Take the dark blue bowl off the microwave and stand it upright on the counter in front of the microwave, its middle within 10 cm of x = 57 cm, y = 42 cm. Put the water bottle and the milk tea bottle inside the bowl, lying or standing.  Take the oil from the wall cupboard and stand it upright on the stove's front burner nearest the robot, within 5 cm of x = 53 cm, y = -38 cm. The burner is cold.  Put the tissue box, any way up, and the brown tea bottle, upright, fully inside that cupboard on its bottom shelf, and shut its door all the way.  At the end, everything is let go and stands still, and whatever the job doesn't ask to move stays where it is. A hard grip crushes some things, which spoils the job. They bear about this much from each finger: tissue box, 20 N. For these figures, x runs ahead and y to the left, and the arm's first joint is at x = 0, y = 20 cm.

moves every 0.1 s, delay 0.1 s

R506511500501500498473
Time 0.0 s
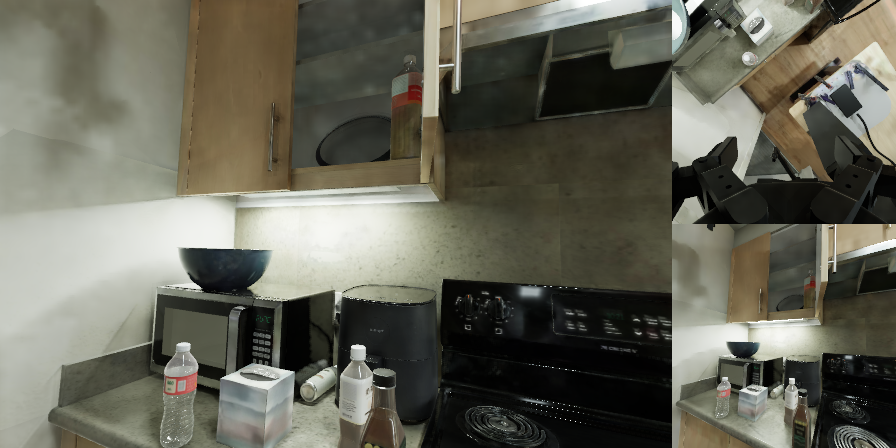C495 R418380375498600499547500412085

R513522500503499496473
R523541499506499493476
R529551498508498491490
R535562498509498490500
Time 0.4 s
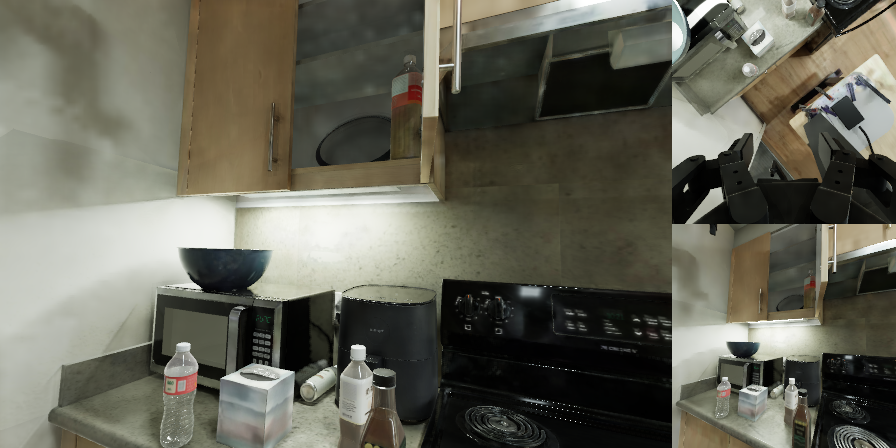C495 R426392375505600505548502412058

R537564498510497489500
R537565498509498489500
R535564497509498489500
R532560498508498491500
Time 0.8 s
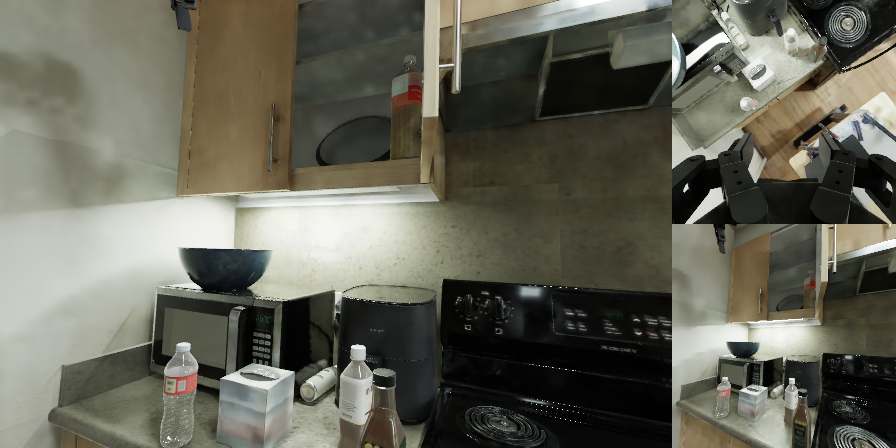C495 R440414375520596518551505414058

R530556498508498491500
R527551498507498492500
R524548498506499493500
R521544498505499494500
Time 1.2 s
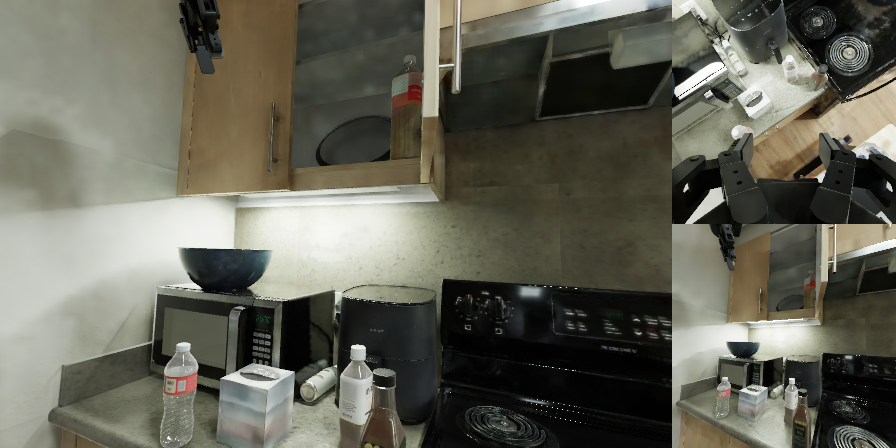C495 R451432374530591528554507416058

R520542498505499494500
R519538497504499494500
R518537498504499494500
R517535498504499494500
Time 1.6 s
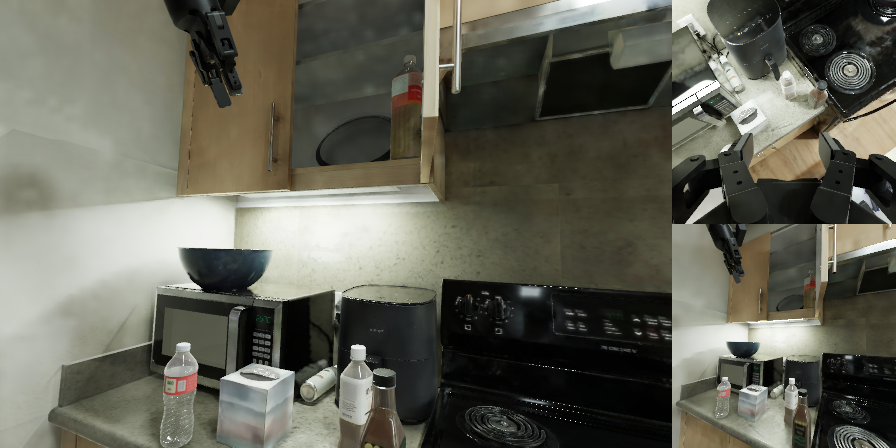C495 R459446374538587533556507417058

R516534498504499495500
R516533498504499495500
R516534498504499495500
R517536498504499494500
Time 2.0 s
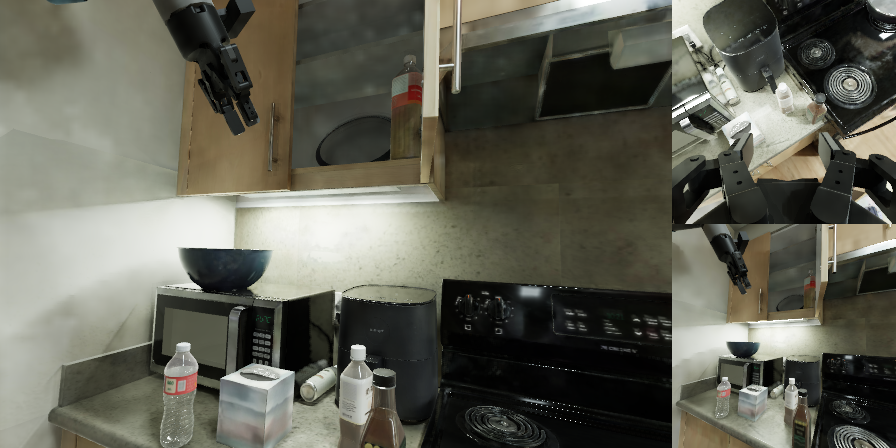C495 R465458374544581538558508419058

R519536498504499494500
R521540499505499493500
R523543499505499492500
R526550499506499491500
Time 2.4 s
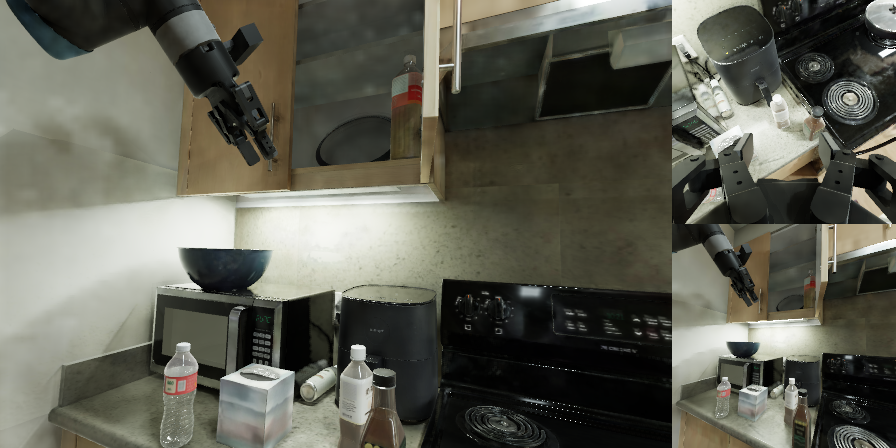C495 R473472374551574544559507420058

R530554498506499490500
R533561498507499489500
R535564498507499488500
R536566498508499487500
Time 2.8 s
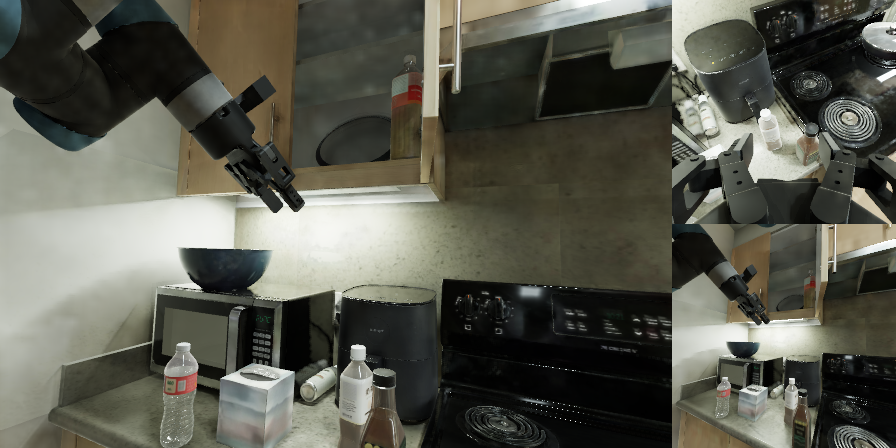C495 R484489373559564549561505421058

R536566497508499487500
R536566498507500487500
R535566499507500488500
R535566504506500490500
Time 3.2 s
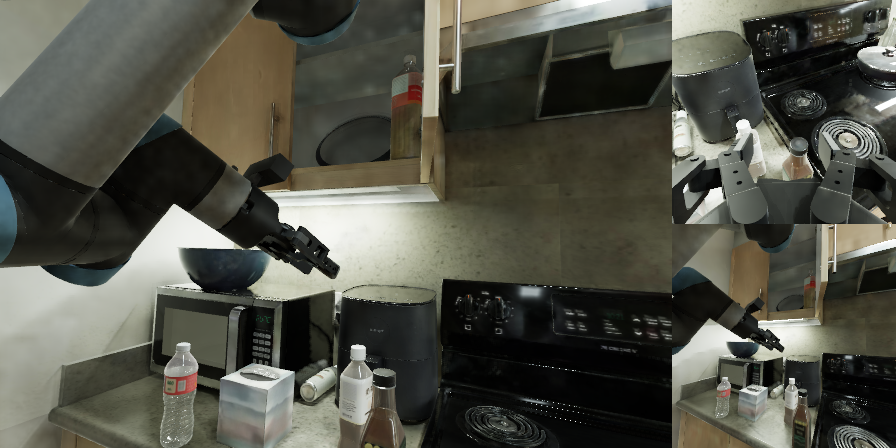C495 R500516373569546556562501422058

R534566508505499492500
R530561513502500495500
R525556515
R517541513
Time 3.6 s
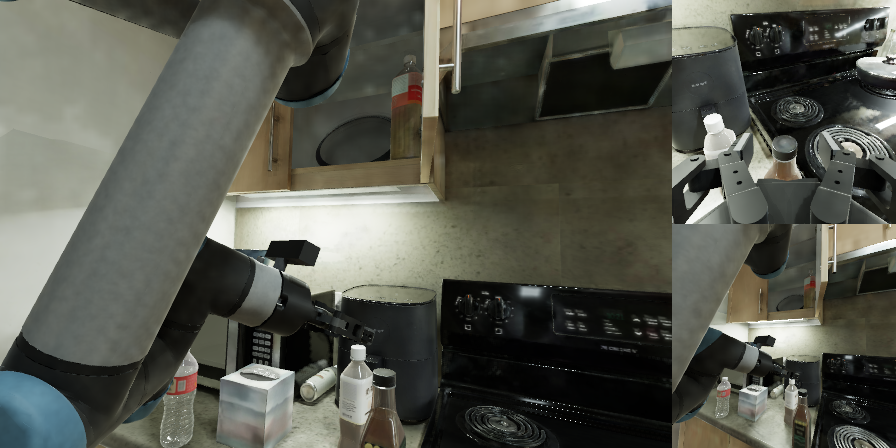C495 R512538377573537558562499422058

R511530510
R503515505
R499508503
R497503501
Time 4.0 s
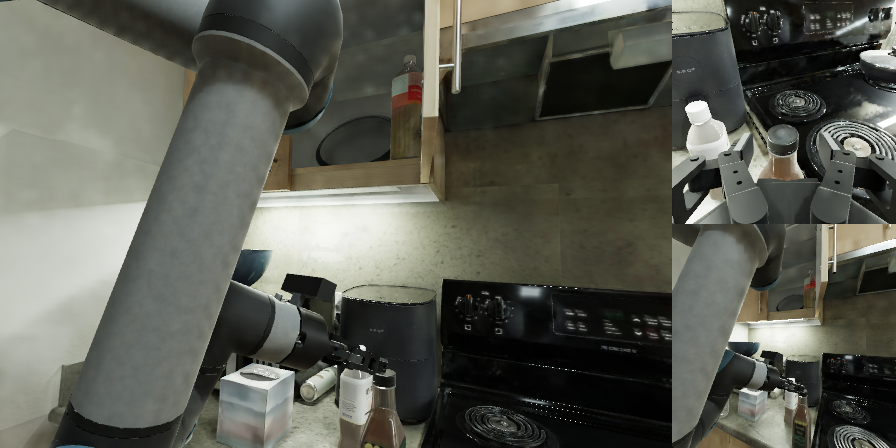C495 R515545379573537558562499422058

R497503501
R498502500
R497502500
R498502500
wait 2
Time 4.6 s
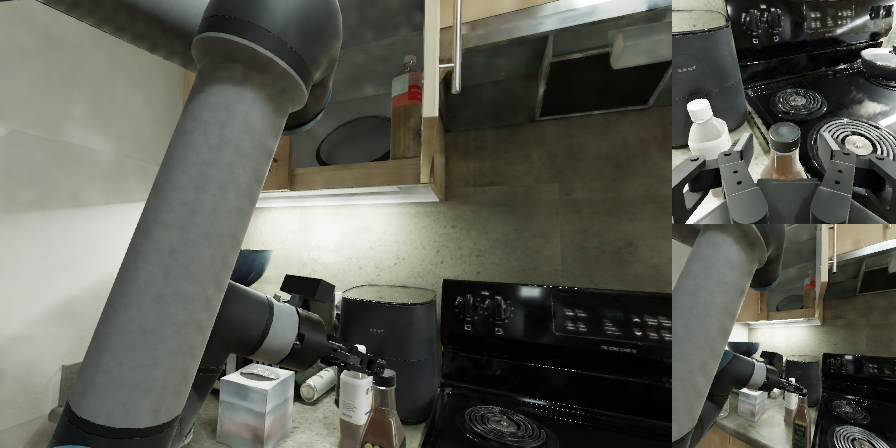C495 R515545379572538558562500422058

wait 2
R506506505
R513511511
R519517516
R520518517
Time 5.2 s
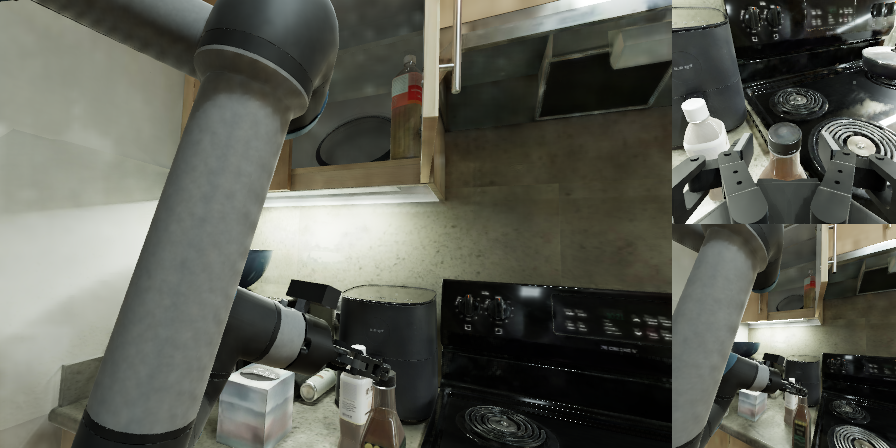C495 R518549382572538558562500422058

R517517515
R515514513
R508508507
R504503503
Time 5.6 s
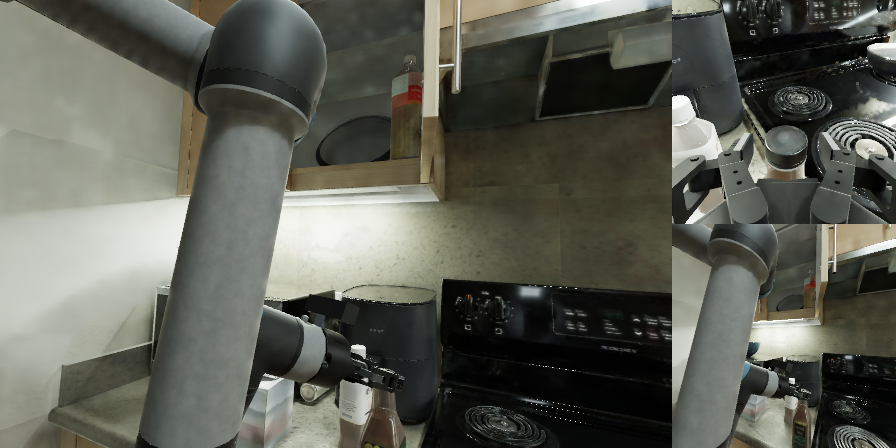C495 R524554387572538558562500422058

hold
hold
hold
R500500500501500499460
R500500500501500499460
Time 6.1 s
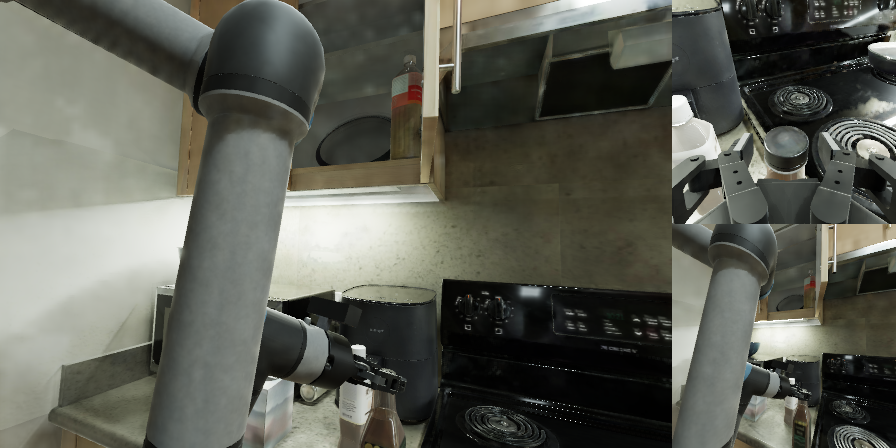C495 R524554387572538558562500422057

R500500500501500500460
R500500500500500500460
R501500500500500500464
R501500500500500500464
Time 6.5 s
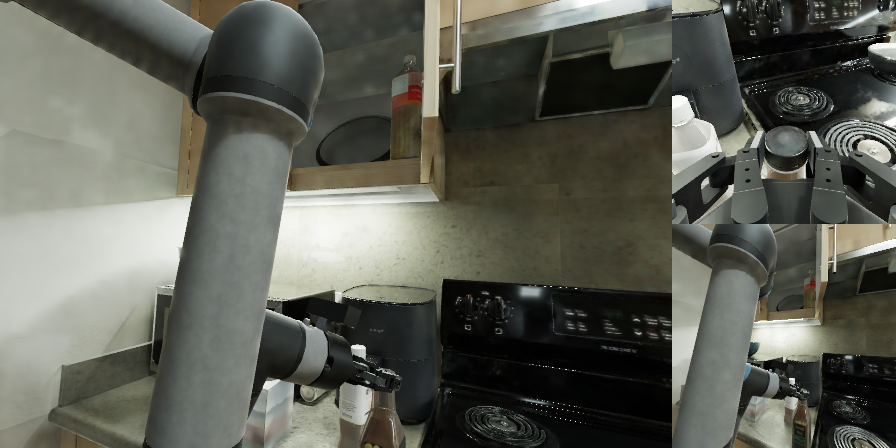C495 R524554387573537558562500422036

R500500500500500500464
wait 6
R499488500
R497476501
R494456504
